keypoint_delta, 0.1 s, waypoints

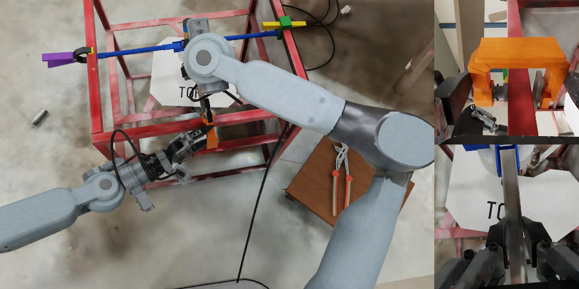R -23 721 464, -10 88 46, 98 0 20, 17. L 17 710 279, 85 0 53, 0 100 0, 82. Camera 1297, 4 94 33, 100 -5 0

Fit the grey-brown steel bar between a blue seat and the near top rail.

R500497500481501496519501504 L500498502500457499500539498
